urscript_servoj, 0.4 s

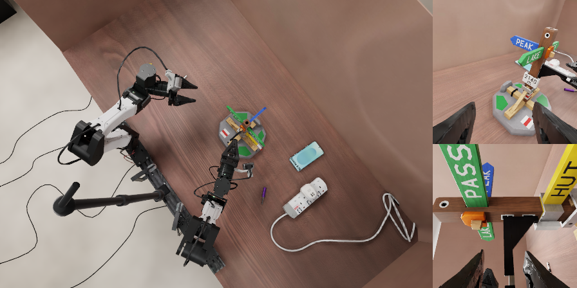R joints 30 91 21 69 -8 90, 343 -24 187, 79 62 -1, -3 1 -100, 33. L joints 20 64 30 15 63 10, 324 214 235, 73 -67 -15, -65 -74 14, 52. Camera 181 -132 1406, 8 12 -99, 81 -58 0
servoj([0.5283, 1.5851, 0.3710, 1.2080, -0.1479, 1.5793]) # right
rq_move(169) # right
servoj([0.3498, 1.1227, 0.5266, 0.2619, 1.0922, 0.1667]) # left
rq_move(119) # left

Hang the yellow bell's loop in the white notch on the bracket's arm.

servoj([0.4539, 1.4610, 0.2943, 1.1964, -0.2279, 1.4928]) # right
rq_move(168) # right
servoj([0.4117, 1.2834, 0.7166, 0.0174, 0.9012, 0.1486]) # left
rq_move(117) # left
